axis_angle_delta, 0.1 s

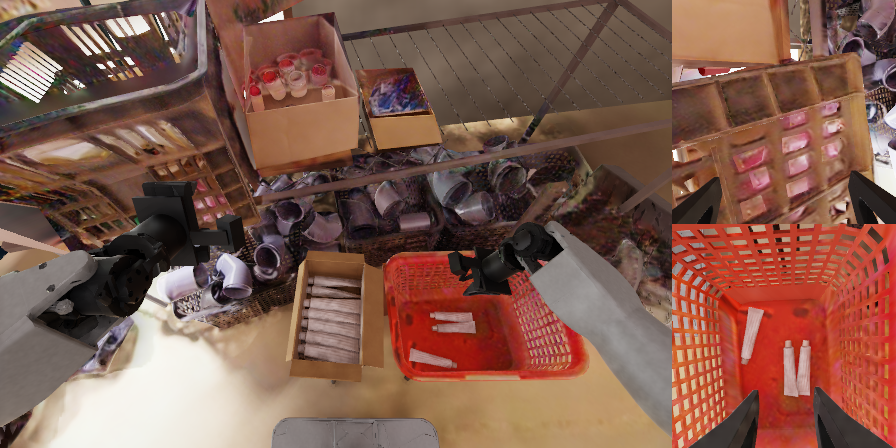R 444 -245 687, -5 33 -94, 100 -1 -5, 33. L 456 281 985, 82 -7 -56, -57 -4 -82, 78. Base. Head 0 58. Camera 163 60 1422, 52 0 -85, 0 -100 0

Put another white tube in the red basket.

right position: -0.9 3.9 2.4; rotation: 0.72 -0.58 -0.37 0.9; gripper: 3.4
left position: 0.0 0.0 0.0
base: 0.0 0.0 0.0
